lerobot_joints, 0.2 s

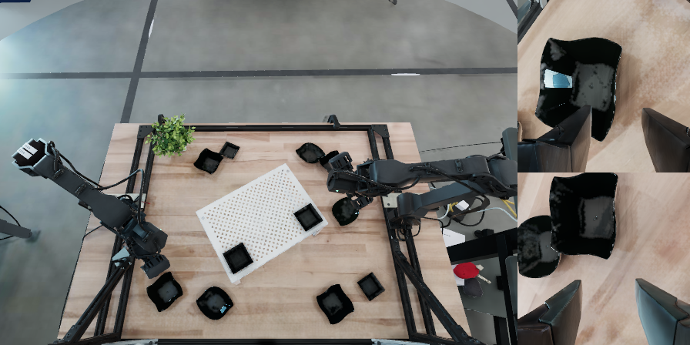R joints -6 70 44 -54 30 139, 109 -257 109, 52 10 -85, -71 -51 -49, 33. L joints -33 56 28 -39 26 98, -172 330 76, -55 -7 -83, 59 67 -44, 33. Camera -256 12 930, 43 0 -91, 0 -100 -1
{"right_j1.pos": -6.1, "right_j2.pos": 70.4, "right_j3.pos": 44.2, "right_j4.pos": -54.4, "right_j5.pos": 30.4, "right_j6.pos": 138.7, "right_grip.pos": 42, "left_j1.pos": -33.0, "left_j2.pos": 56.3, "left_j3.pos": 27.6, "left_j4.pos": -39.0, "left_j5.pos": 25.7, "left_j6.pos": 98.3, "left_grip.pos": 41}

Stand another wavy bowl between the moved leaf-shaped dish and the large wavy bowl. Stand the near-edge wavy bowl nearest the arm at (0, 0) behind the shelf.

{"right_j1.pos": -13.8, "right_j2.pos": 75.2, "right_j3.pos": 39.0, "right_j4.pos": -48.0, "right_j5.pos": 32.5, "right_j6.pos": 131.8, "right_grip.pos": 43, "left_j1.pos": -33.0, "left_j2.pos": 56.3, "left_j3.pos": 27.6, "left_j4.pos": -39.0, "left_j5.pos": 25.7, "left_j6.pos": 98.3, "left_grip.pos": 42}
